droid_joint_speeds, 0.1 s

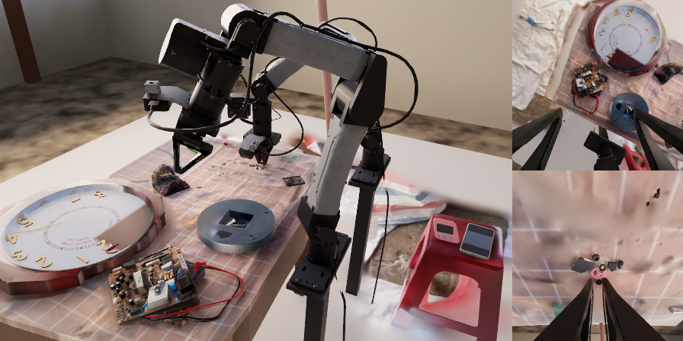R joints 21 110 71 -52 0 -69, 313 -111 13, -1 0 -100, 100 0 -1, 16. L joints 41 77 97 -84 6 11, 222 394 296, 41 20 -89, 47 -88 2, 98. Camera -200 939 644, 39 -77 -50, -89 -45 -1

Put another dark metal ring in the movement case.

[-0.01, 0.00, 0.00, 0.01, 0.00, 0.00, 0.89, 0.00, 0.00, 0.00, 0.00, 0.00, 0.00, 0.00]
